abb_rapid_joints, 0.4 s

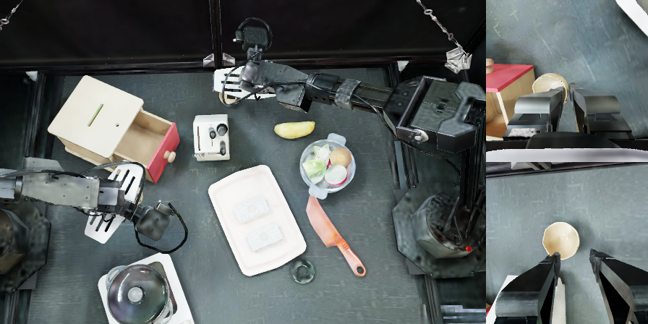R joints -33 24 2 -20 42 72, 323 -44 70, 41 20 -89, 1 -98 -22, 25. L joints 2 -11 38 14 56 23, 57 189 92, 19 -8 -98, -86 47 -20, 3. Camera -215 -23 1007, 36 -2 -93, -4 -100 1
T_ROB_R: MoveAbsJ [-33.1,23.5,2.0,-20.0,42.0,72.3], vmax, fine, tool0;
T_ROB_R: g_MoveTo 25.4;
T_ROB_L: MoveAbsJ [2.4,-10.6,38.1,13.5,56.4,23.0], vmax, fine, tool0;
T_ROB_L: g_MoveTo 3.3;

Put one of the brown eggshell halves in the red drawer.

T_ROB_R: g_MoveTo 24.2;
T_ROB_L: MoveAbsJ [4.4,-13.0,28.1,10.5,67.2,29.0], vmax, fine, tool0;
T_ROB_L: g_MoveTo 0.0;
